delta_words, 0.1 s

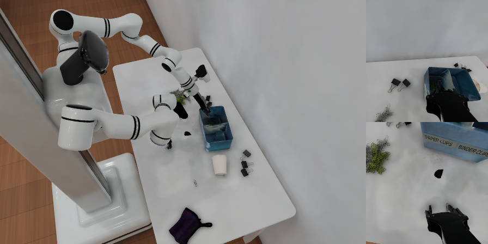R -85 1074 643, -2 100 5, 50 5 -87, 62. L 125 978 768, 54 83 -13, 11 -23 -97, 8. Camera 1088, 0 82 58, 100 0 0

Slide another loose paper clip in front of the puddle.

R left 12 up 1 away 19 tipaway 0 open 1 L right 13 down 13 near 7 tipaway 0 close 8
